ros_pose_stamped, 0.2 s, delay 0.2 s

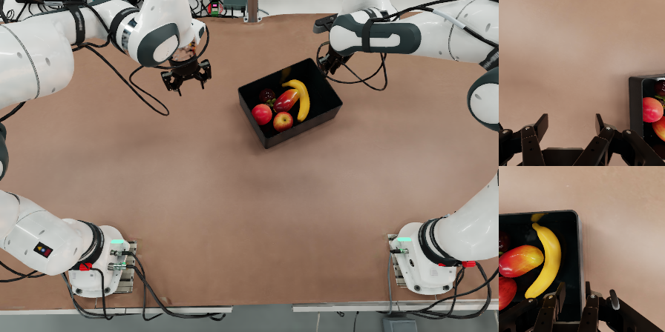R 586 -258 144, -4 7 -100, 42 -90 -8, 32. L 452 210 245, 0 4 -100, 34 -94 -4, 70. Camera -95 22 1034, 34 1 -94, -1 -100 -1
right_pose: {position: {x: 0.5861, y: -0.2579, z: 0.1439}, orientation: {x: -0.976, y: -0.215, z: 0.013, w: 0.038}}
right_gripper: {position: 0.0316}
left_pose: {position: {x: 0.4522, y: 0.2101, z: 0.2448}, orientation: {x: -0.985, y: -0.174, z: -0.002, w: 0.019}}
left_gripper: {position: 0.0703}

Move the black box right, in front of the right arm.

right_pose: {position: {x: 0.5859, y: -0.2598, z: 0.1450}, orientation: {x: -0.974, y: -0.225, z: 0.008, w: 0.031}}
right_gripper: {position: 0.0315}
left_pose: {position: {x: 0.4457, y: 0.2108, z: 0.2440}, orientation: {x: -0.986, y: -0.169, z: 0.004, w: 0.000}}
left_gripper: {position: 0.0698}
